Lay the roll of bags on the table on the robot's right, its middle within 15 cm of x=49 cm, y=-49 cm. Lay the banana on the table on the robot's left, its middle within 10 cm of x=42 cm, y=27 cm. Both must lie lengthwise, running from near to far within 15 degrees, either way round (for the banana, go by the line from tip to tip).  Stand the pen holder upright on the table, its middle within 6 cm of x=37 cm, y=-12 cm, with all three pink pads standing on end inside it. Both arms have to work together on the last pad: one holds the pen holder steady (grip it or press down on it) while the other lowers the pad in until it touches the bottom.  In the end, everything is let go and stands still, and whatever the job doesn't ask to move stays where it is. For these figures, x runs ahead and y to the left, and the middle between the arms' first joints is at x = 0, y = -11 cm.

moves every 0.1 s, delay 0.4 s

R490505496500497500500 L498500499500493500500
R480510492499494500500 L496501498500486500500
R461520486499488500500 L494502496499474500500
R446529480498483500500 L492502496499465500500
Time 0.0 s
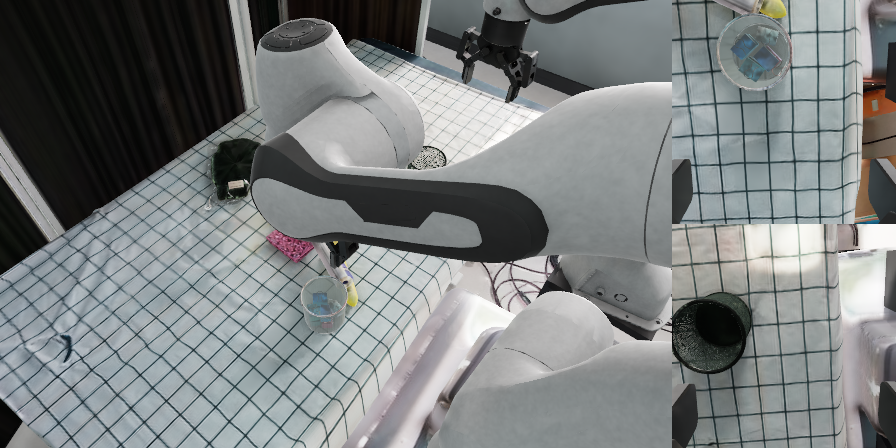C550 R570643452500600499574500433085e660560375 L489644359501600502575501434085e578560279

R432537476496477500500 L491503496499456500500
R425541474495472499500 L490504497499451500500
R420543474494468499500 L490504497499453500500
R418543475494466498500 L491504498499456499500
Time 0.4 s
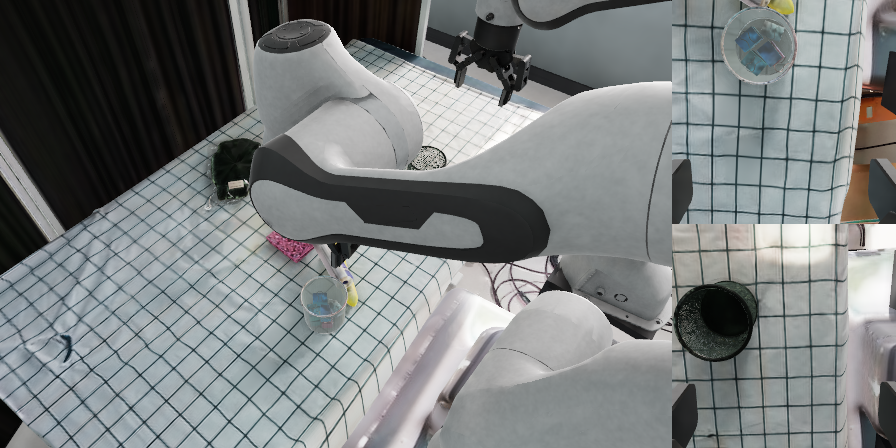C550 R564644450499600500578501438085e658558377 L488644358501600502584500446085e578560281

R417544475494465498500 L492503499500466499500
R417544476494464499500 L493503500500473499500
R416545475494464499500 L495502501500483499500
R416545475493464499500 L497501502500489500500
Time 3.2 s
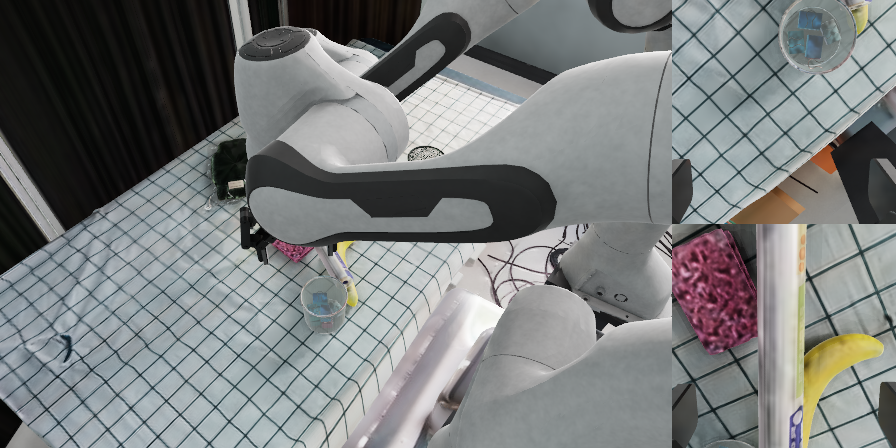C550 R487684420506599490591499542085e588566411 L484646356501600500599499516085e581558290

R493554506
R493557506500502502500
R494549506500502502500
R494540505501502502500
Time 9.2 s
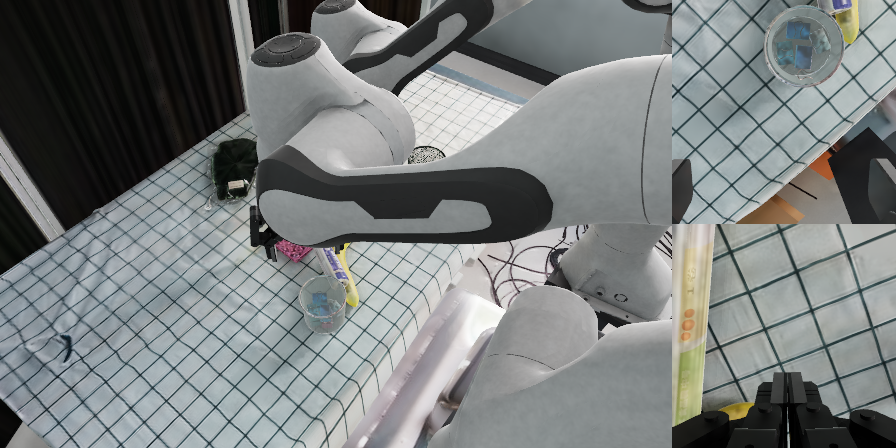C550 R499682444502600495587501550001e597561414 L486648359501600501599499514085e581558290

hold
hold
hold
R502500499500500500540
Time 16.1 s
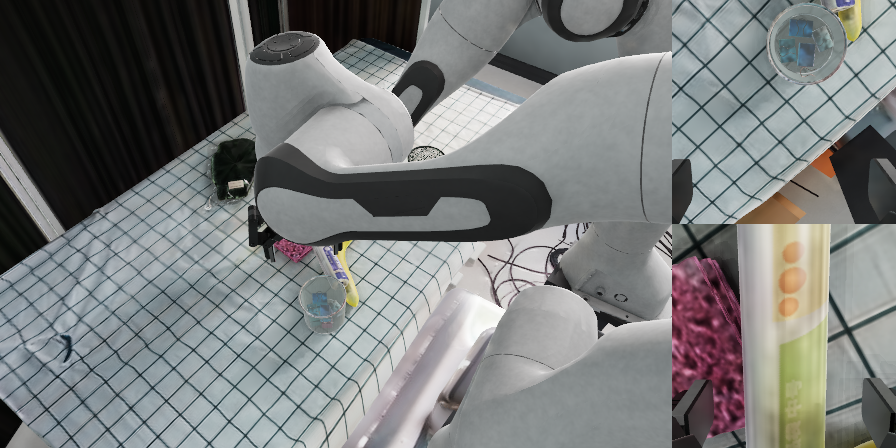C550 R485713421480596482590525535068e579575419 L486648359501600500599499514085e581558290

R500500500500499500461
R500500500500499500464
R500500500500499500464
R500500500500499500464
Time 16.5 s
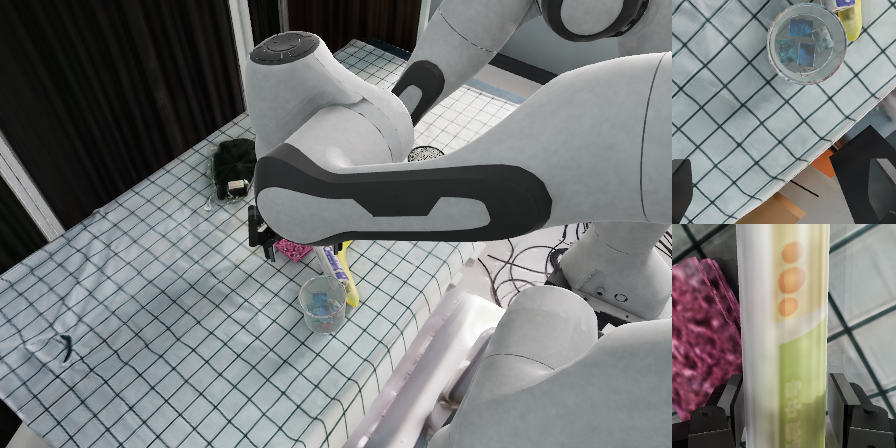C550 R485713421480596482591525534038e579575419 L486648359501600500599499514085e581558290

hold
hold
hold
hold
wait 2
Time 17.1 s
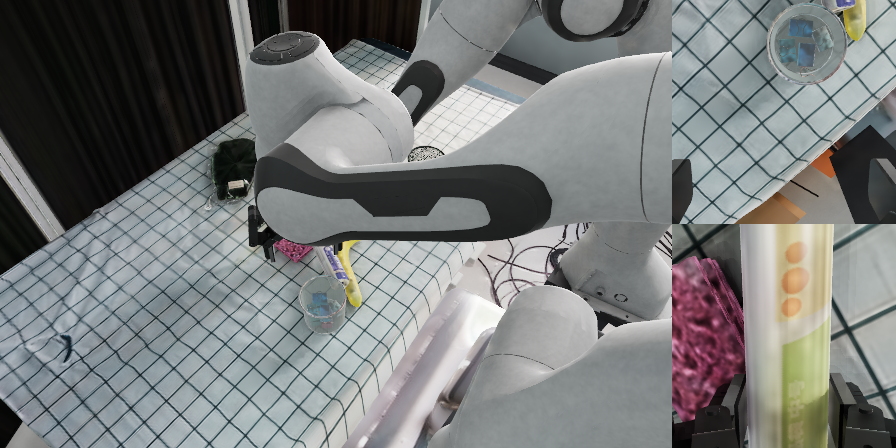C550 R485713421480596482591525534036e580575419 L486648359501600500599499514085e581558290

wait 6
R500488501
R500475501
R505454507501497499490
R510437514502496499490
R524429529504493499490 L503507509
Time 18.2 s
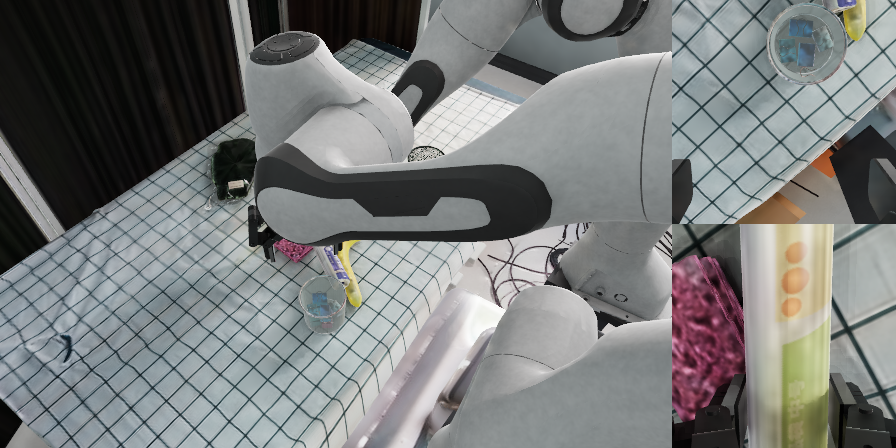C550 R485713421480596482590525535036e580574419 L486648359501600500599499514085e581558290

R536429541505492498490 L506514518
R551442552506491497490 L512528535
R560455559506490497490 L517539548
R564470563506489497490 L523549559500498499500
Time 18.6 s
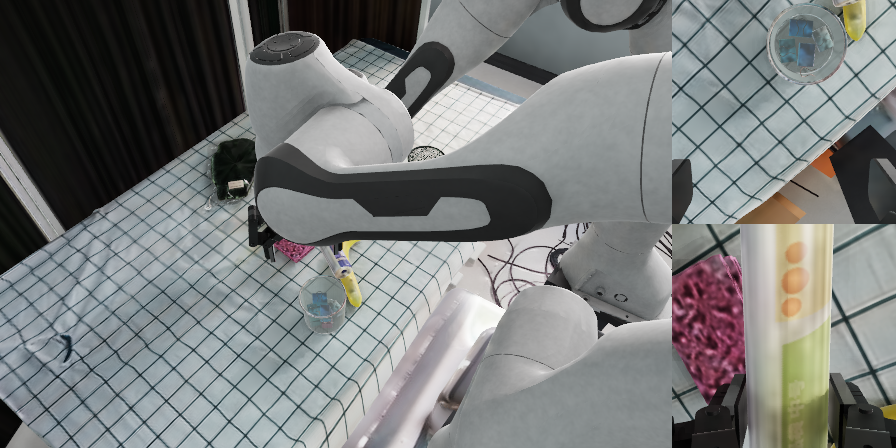C550 R486702424482597481589524538036e586569417 L486648359501600500599499514085e581558291

R565480564506489497490 L525555565500497499500
R564488564506488497490 L526557569500497498500
R563492563507488497490 L526558570500497498500
R561496563507488497490 L523552566500497497500
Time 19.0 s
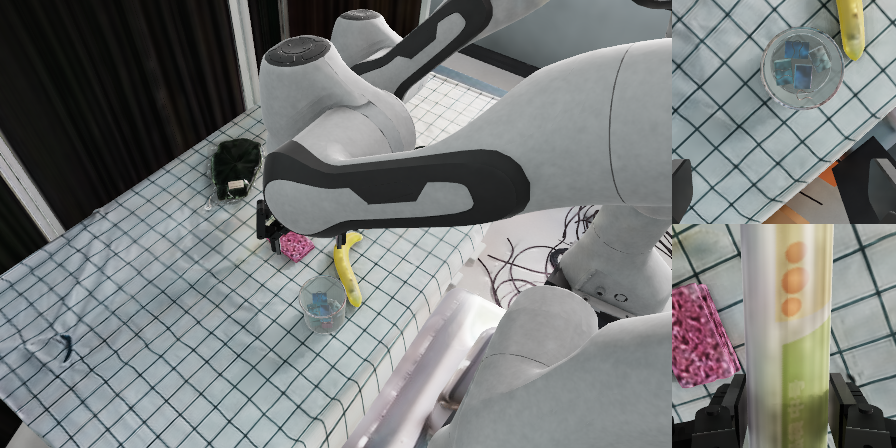C550 R498684440486598484586520547036e599560415 L488654367499600500599501513085e576556294

R560497563506488497490 L520547562500497497500
R559501563506488497490 L513536549500497498500
R559504564506488497490 L509527539
R557513563506488497490 L504516525
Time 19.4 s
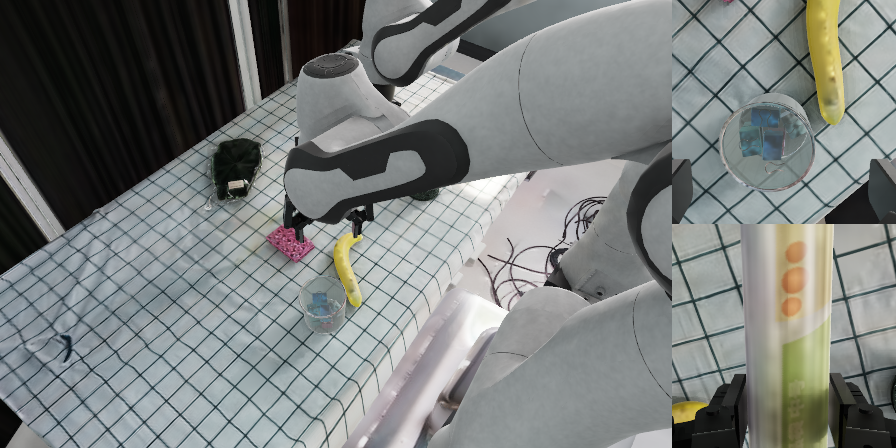C550 R517681461491599488580514558036e608557415 L495671385498600500599502514085e564553305

R555521561505488497490 L502508515
R546539556505489498490 L500502509
R538556552505490498490 L500500506
R523569538505492499490 L500499504
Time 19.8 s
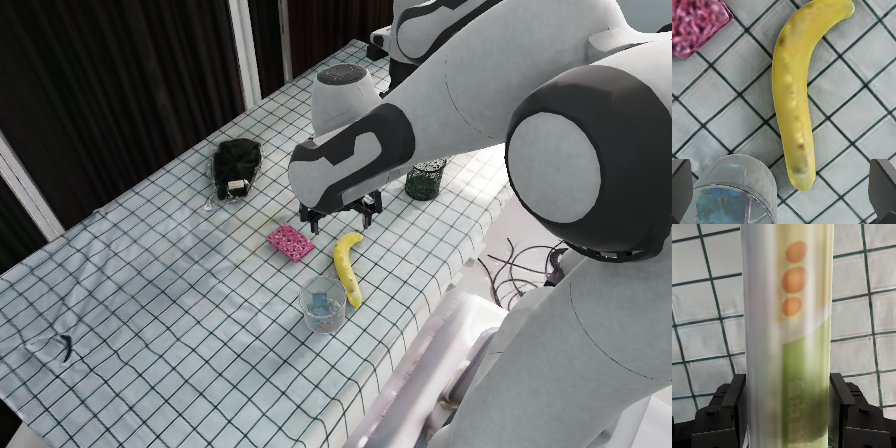C550 R535682482496600493573508568036e612557418 L499681398500600500599500515085e551552315

R511575526504493499490 L501500504
R500568515503495500490 L502500503
R495558509503497500490 L502501503
R493542509503498501490 L502501502
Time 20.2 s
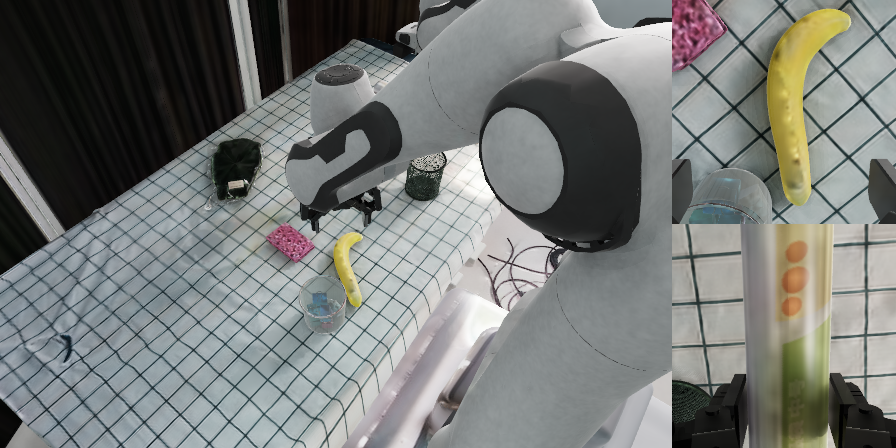C550 R552691498500600496566503575036e612559425 L499683401501600500599499516085e548553317

R492530511503499501490
R491517512504499501490
R491508512504499501490
R492504511504500501490
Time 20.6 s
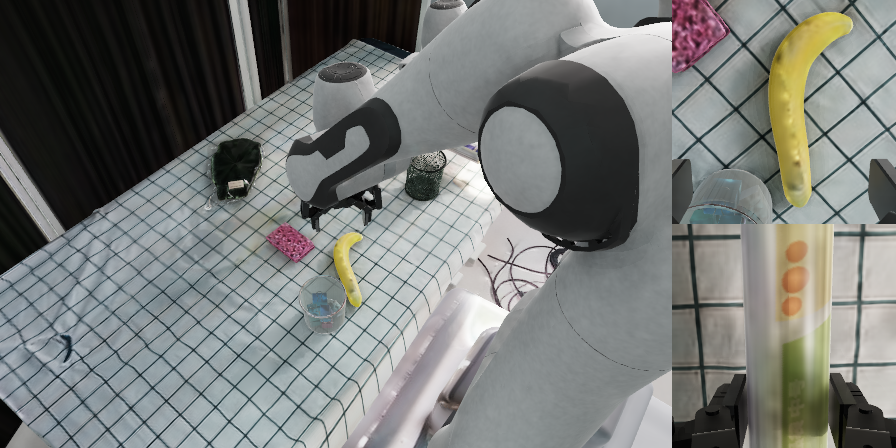C550 R556710500502600497562502578036e605566436 L500683401500600500599500517085e548553317

R492502510503500501490
R493503509503500501490
R493503508503500501490
R495504507
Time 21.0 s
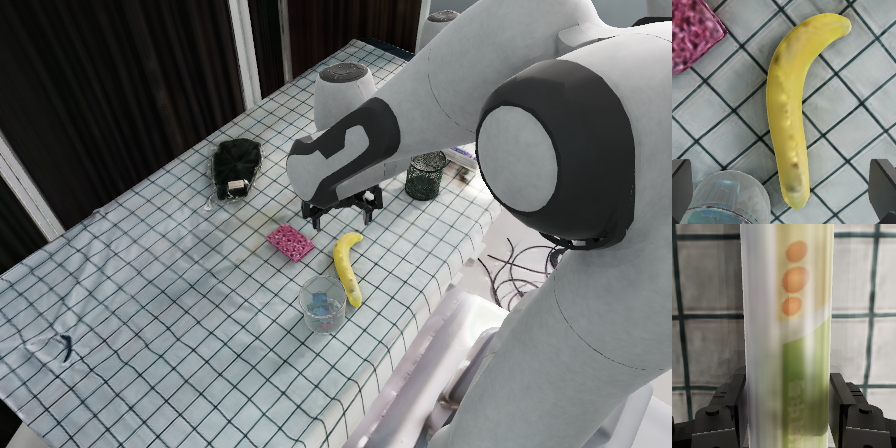C550 R555715500502600497562501579036e603569439 L500683402500600500599500517085e548553318

R497504504
R498503503
hold
hold
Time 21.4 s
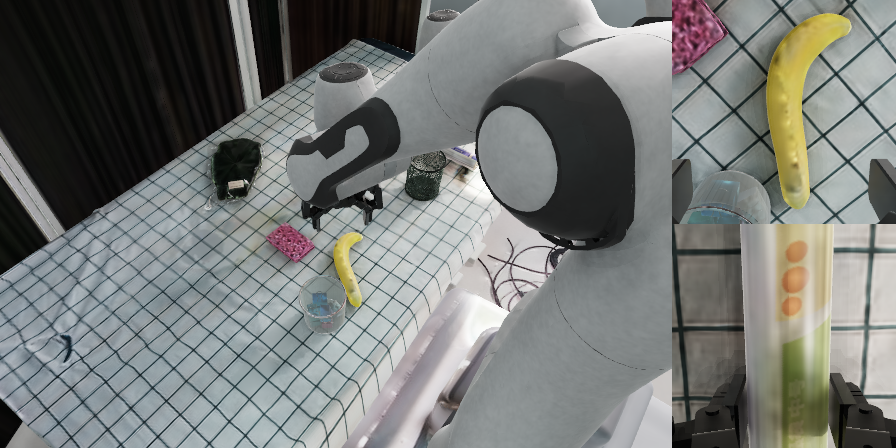C550 R554715502501600498562501579036e603569439 L500683402500600500599500517085e548553318

hold
hold
hold
hold
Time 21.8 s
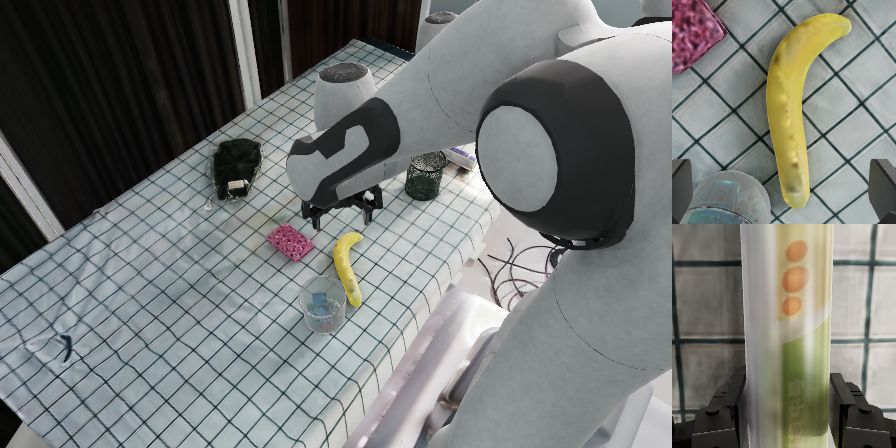C550 R553716503501600500561500579036e602570440 L500683402500600500599500517085e548553318

hold
hold
hold
hold
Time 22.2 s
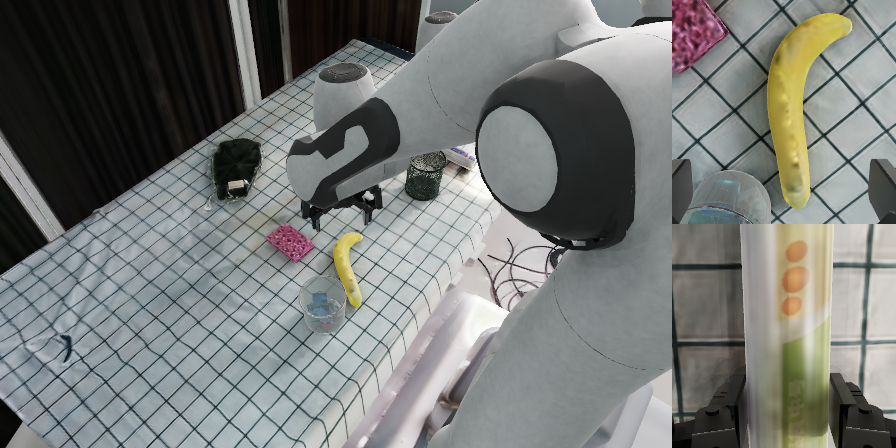C550 R553716503501600500562500579036e602570440 L500683401500600500599500517085e548553318

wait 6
R501499499500500500540 L500499500500501500477
R501499499500500500540 L500499500500501500477
R501499499500500500540 L500499500500500500481
R501499499500500500540 L499500500500500500490
R501488498500500500532 L500508499
R501477498500500500523 L500516499
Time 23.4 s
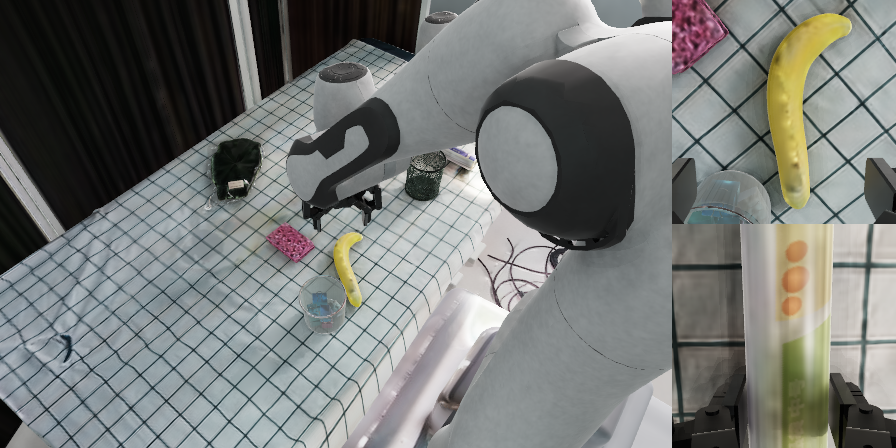C550 R553716503501600500562500579040e602570440 L500683402500600500599500517077e548553318

R502457491500500500515 L502531499
R504441481499500500506 L503545499
R506432463 L505558498
R508428448 L505565499499497498500
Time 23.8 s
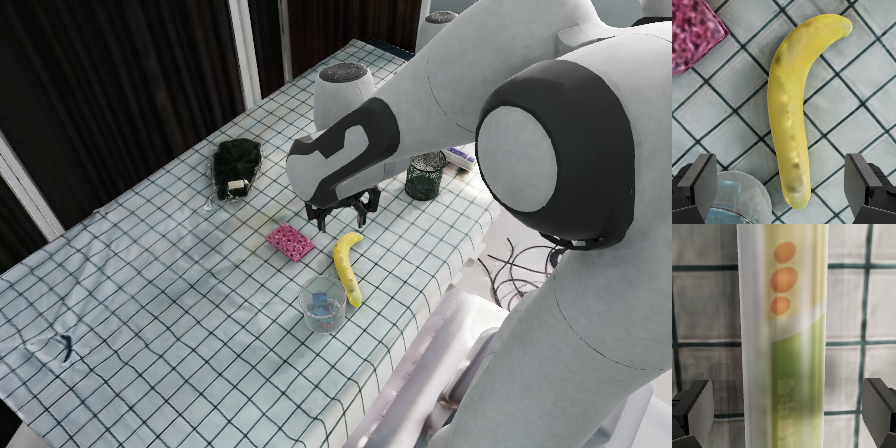C550 R553715503500600500562499579075e602569439 L500683402500600500599500516062e547553318

R510433433 L505563500500496497500
R512438424 L505559502500496497500
R513448425 L504549503500496498500
R514455431 L503540504500497498500
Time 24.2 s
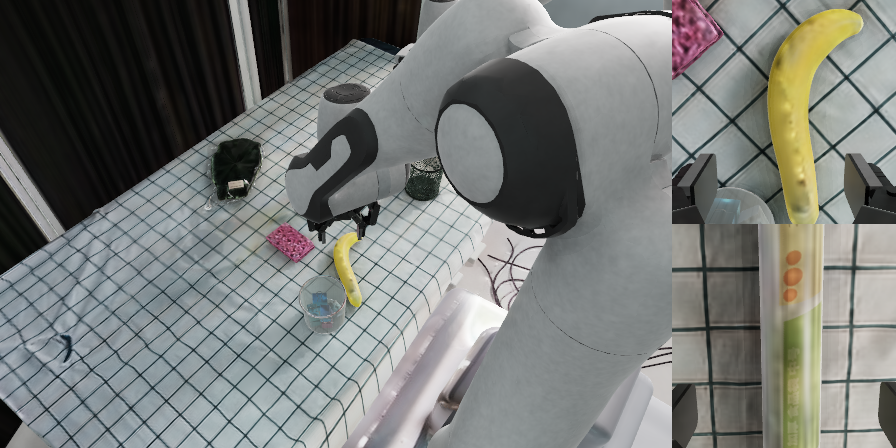C550 R552701501500600501562499579085e608563431 L500693401498600500599502514062e540555323

R513466445 L502529506501497499500
R512475457 L501521506
R509485471 L500513506
R507493481497502501500 L500507505
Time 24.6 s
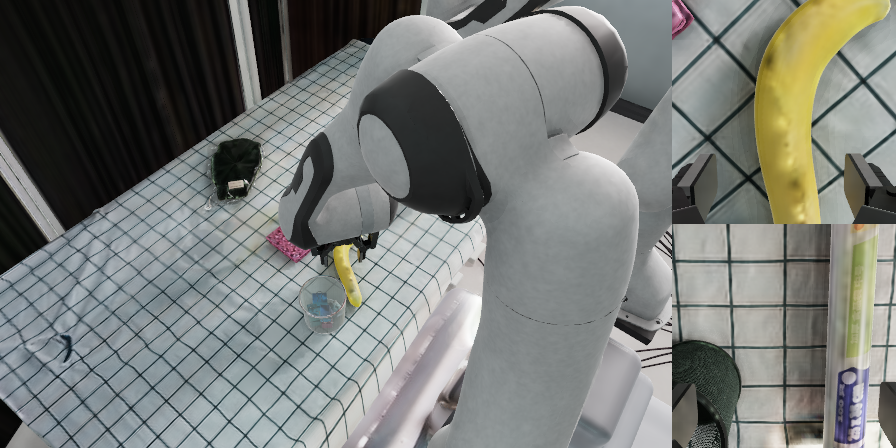C550 R553684483501600501561499579085e619554413 L501710400500600499599501516062e528560331

R504498487497502501500 L500504505
R502500489496501500500 L500502504
R501500490496501500500 L501502503
R501499491497501501500 L501503503
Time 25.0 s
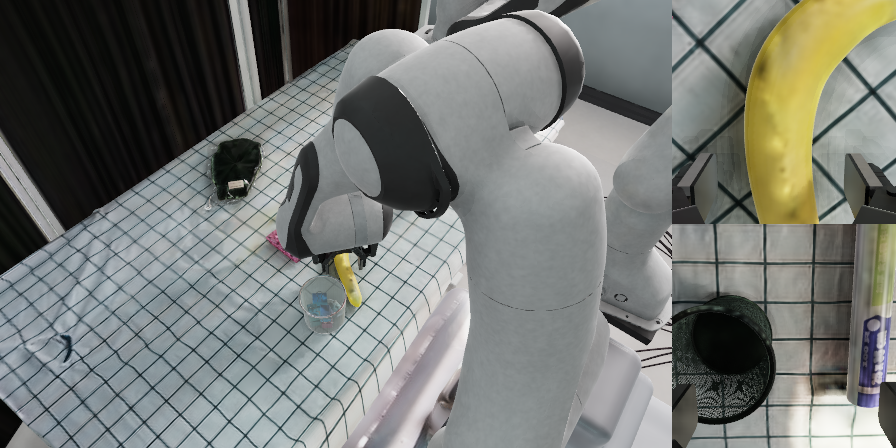C550 R555676473501600503561497579085e627552401 L501716400500600500599500516062e523563335

R500499493 L501503502
R500498495 L501503502
R501498497 L500502501
R501499499
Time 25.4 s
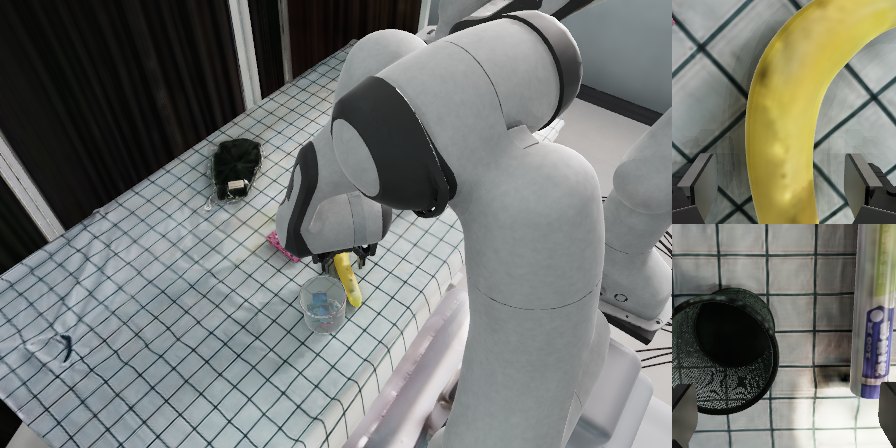C550 R556676472501600502562498578085e628552400 L501716401500600500599500517062e523563335

hold
hold
hold
hold
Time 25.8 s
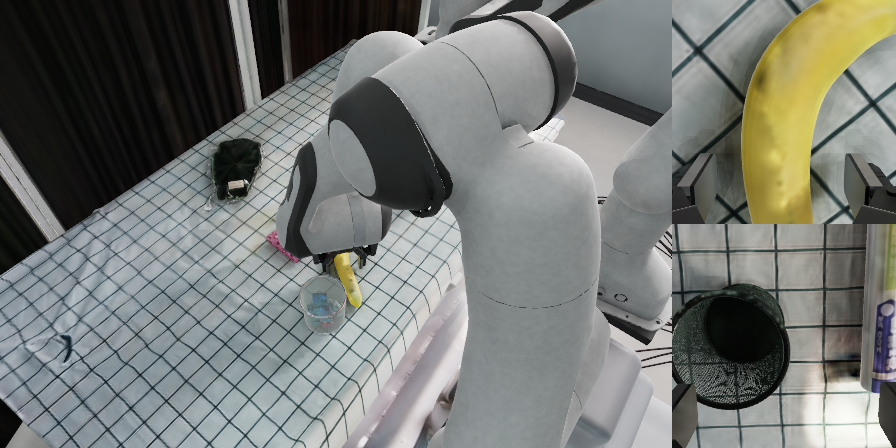C550 R556676470500600500563500578085e629552400 L501716401500600500598500518062e522564336

hold
hold
R501500501500500500460 L500499499500500500460
R501500501500500500460 L500499499500500500460
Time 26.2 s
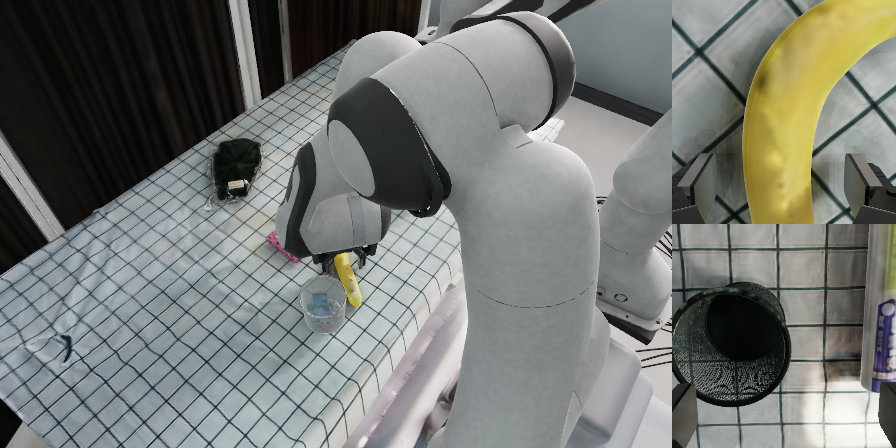C550 R556676470500600500562500578085e629551399 L501717401500600500598500518062e522564336

R500500501500500500461 L500499499500500500460
R500500500500500500470 L500499499500500500460
R500500500500500500479 L500499499500500500460
R500500500500500500488 L500499499500500500469
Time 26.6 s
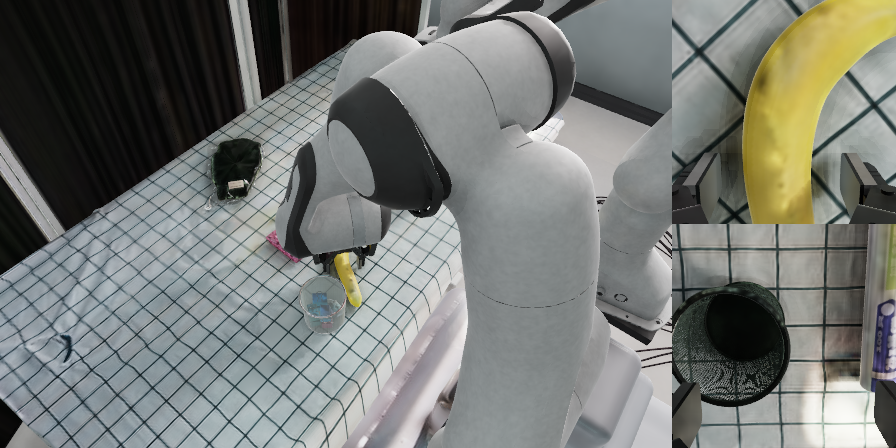C550 R556676470500600500562500579077e629551399 L501717401500600500598500518054e522564336

L500499499499500500472
L500499499499500500473
R500508500 L500487499499500500473
R500516500 L500475499
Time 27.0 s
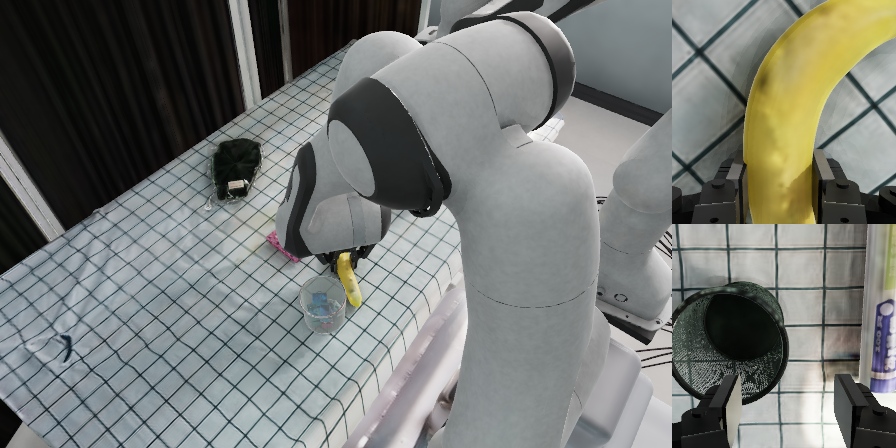C550 R556676470500600500562500579043e629551399 L501717402500600500598500518028e522564336

R500531501 L500454499
R498544503 L500435497
R497552503 L499419494
R496554504 L498409491499501501490
R496548505 L484427471499495501490
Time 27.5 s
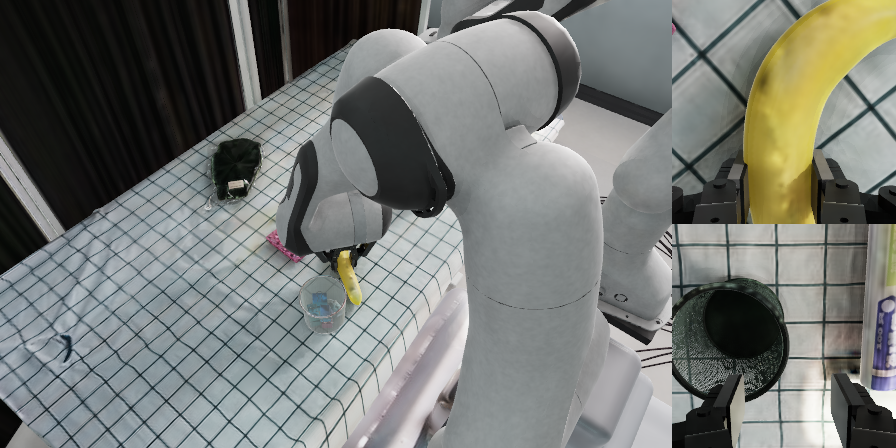C550 R557677469500600500562500579042e628552400 L501714402500600500598500519027e524562334

R496541506 L469448453500488501490
R496531506 L456479437500481500490
R496524506 L450501427500476498490
R496516506 L449514426499473497490
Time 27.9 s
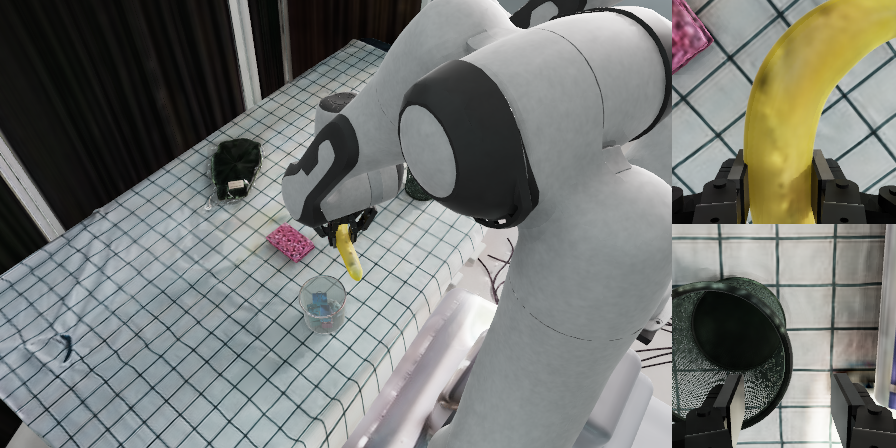C550 R557689469500600499562501578042e623552406 L500694403500600500598500521027e537555324

R496510506 L450518430500471498490
R496507506 L450518436501469499490
R496505506 L450519439501467500490
R496505506 L449520440501468500490
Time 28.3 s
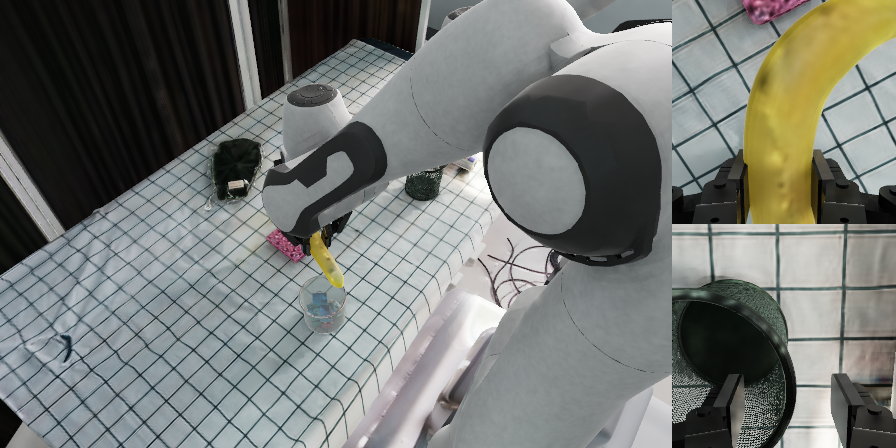C550 R557697469500600498562501578042e618554412 L486685387499600499591501541027e547552315

R496505506 L448521440500468500490
R497505505 L447526441500471499490
R497505504 L447530443500473499490
R498503504 L458543460500480499490
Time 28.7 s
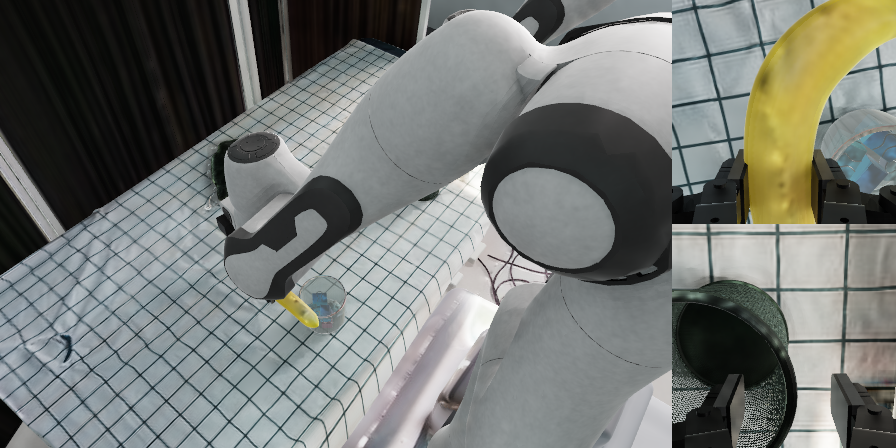C550 R557698469500600498562501578042e617554413 L471688369500600500576500565027e544552313

R498501503 L470555476500485499490
L484558493500492499490
L492556502500496499490
L495544505
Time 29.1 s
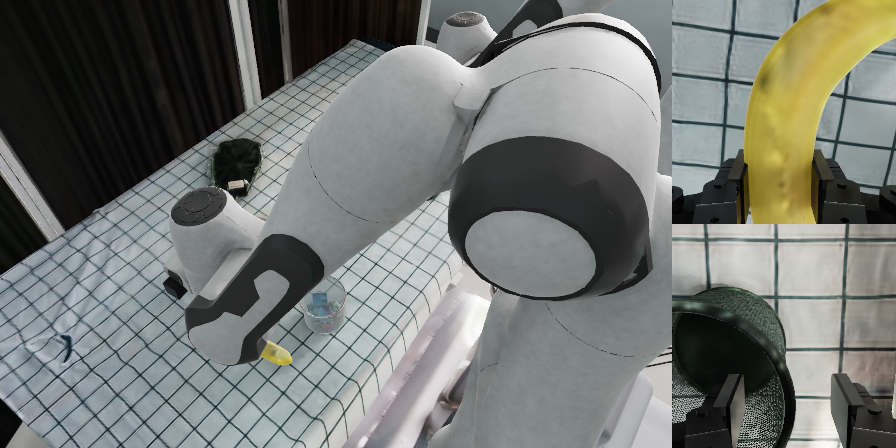C550 R556700470500600500561500579042e616555414 L455695347500600500550500587027e533554312

L495533505
L495520504
L495511503
L495505503
